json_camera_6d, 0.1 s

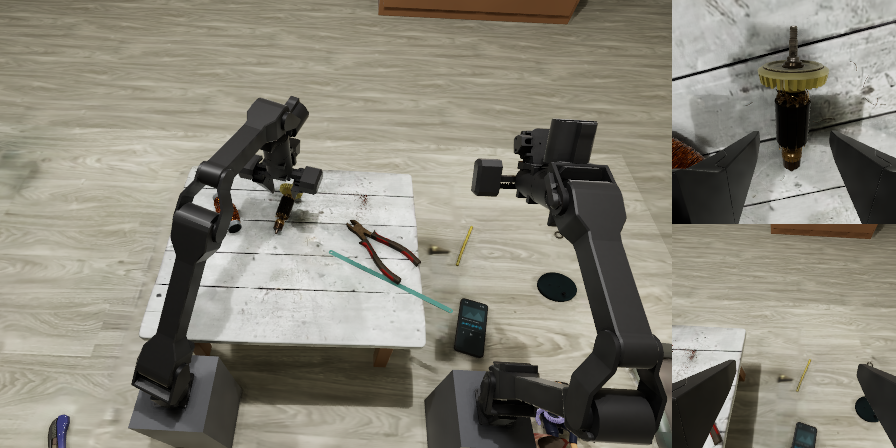R 330 -96 759, 4 -29 96, 100 4 -3, 86. L -127 -76 983, -1 53 85, 96 23 -14, 52. Camera 1140, 2 -57 -82
{"right": {"position": [0.330, -0.096, 0.759], "rotation": [0.030, -0.956, -0.291, 0.999, 0.039, -0.025], "gripper": 0.086}, "left": {"position": [-0.127, -0.076, 0.983], "rotation": [0.271, -0.814, 0.514, 0.962, 0.235, -0.136], "gripper": 0.052}}

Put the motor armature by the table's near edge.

{"right": {"position": [0.330, -0.096, 0.759], "rotation": [0.030, -0.956, -0.292, 0.999, 0.039, -0.025], "gripper": 0.086}, "left": {"position": [-0.128, -0.066, 0.994], "rotation": [0.268, -0.795, 0.545, 0.963, 0.233, -0.134], "gripper": 0.059}}
